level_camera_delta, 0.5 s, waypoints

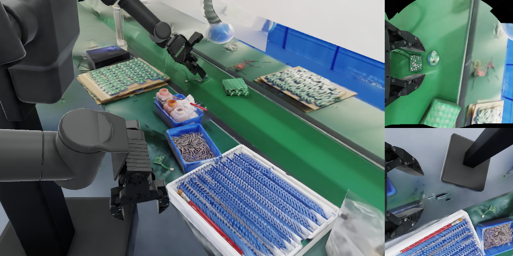R -108 587 493, -7 95 30, 97 0 24, 79. L 46 707 1477, 46 79 41, 67 -1 -74, 57. Camera 736, 1 58 82, 100 -1 0

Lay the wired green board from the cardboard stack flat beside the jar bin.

R500500500500500500501 L498517496501501500460
